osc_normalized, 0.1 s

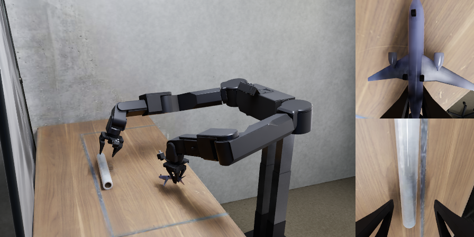R 747 -342 111, 35 -7 -93, 92 -15 36, 58. L 531 -46 59, 0 0 -100, -93 -36 1, 15. Base. Camera 1171 1183 852, -44 -83 -34, -88 47 0

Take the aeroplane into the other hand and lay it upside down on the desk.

[0.008, 0.008, -0.003, 0.015, -0.008, 0.002, -0.17, 0.011, -0.006, 0.000, -0.008, -0.012, 0.011, 1.00, 0.000, 0.000, 0.000]
